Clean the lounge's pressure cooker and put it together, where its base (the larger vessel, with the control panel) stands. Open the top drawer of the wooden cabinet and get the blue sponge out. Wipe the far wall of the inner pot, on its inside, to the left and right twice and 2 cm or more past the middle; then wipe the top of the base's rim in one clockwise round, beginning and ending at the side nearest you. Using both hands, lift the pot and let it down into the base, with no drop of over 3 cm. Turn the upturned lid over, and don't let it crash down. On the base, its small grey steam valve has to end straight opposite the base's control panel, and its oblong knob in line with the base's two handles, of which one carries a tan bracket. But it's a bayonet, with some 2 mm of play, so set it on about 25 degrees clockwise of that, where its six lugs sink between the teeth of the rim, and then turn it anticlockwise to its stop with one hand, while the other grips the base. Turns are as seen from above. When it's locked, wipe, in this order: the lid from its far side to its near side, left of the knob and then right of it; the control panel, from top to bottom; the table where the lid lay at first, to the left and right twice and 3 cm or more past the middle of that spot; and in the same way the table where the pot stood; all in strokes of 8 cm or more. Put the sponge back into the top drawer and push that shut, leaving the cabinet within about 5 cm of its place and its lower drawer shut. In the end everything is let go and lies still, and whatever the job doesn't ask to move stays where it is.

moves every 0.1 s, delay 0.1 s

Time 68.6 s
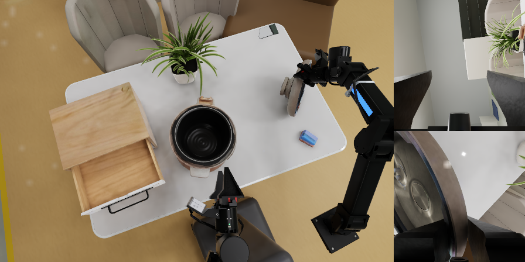C572 R613712376460581544422445530016 L524653272500501600488599499071

R488439499500504516490
R481426495507496512490
R479414498517494510490
R468410491520491510490
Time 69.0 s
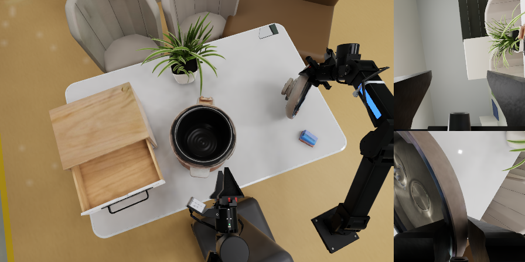C572 R614703373460581544432442545016 L524653272500501600488599499071

R459416480517488511490
R452431470510485511490
R449445463504484512490
R449450458501484511490
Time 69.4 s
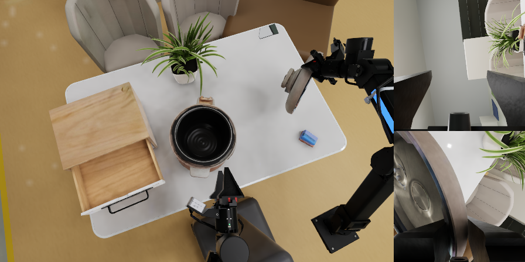C572 R604682366456575550430437534016 L524653272500501600488599499071

R450448458502484511490
R450445460505484512490
R451445460506484512490
R450446459506484512490
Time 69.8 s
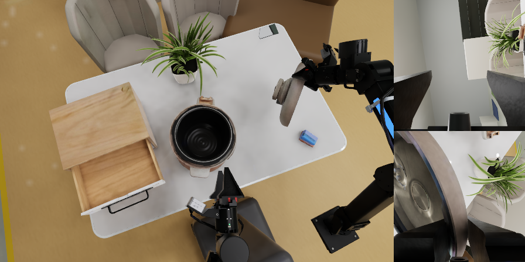C572 R590672351450577540428437529016 L524653272500501600488599499071

R450448456505484512490
R451450455505484513490
R453450455506484513490
R454450455506484513490
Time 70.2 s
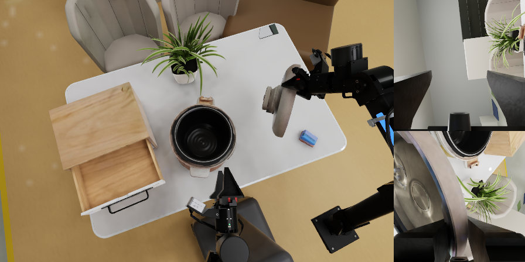C572 R575661337443575533426435520016 L524653272500501600488599499071

R454449455506484514490
R454449453505484515490
R454447453505484516490
R454445452505483517490
